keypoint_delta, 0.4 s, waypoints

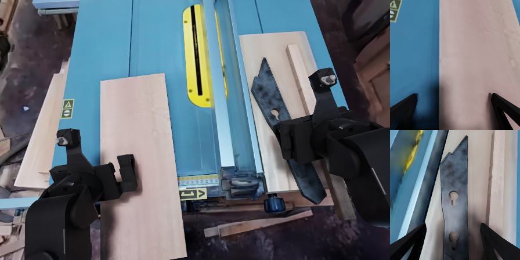R 188 426 192, -16 79 59, 97 0 25, 71. L -182 491 137, 6 74 66, 98 -17 11, 99. Camera 513, -1 92 39, 100 1 0

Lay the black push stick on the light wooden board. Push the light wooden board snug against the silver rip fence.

R500538499499505493508506493 L547496513494493515490502494
